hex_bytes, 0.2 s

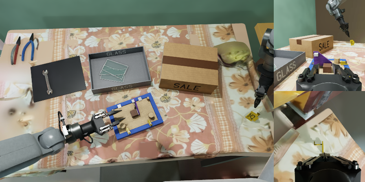R 506 838 300, 5 89 -46, -60 -34 -72, 0. L -66 844 263, 89 14 43, 43 1 -90, 37. Camera 916, 0 91 41, 100 0 0

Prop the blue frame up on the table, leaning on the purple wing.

800800800800800800FFF7CA8887AB8527C17FA95D
